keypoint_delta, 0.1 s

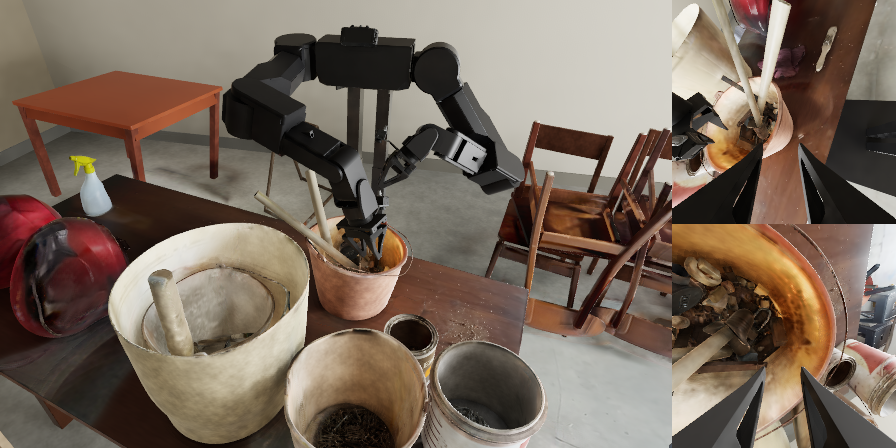R 81 610 772, 29 95 -14, 75 -31 -58, 40. L 122 542 981, -68 68 -27, 4 40 92, 40. Camera 798, 0 56 83, 100 0 0

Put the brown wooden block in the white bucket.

R510521494503499497497502502 L500500500500502504500498496
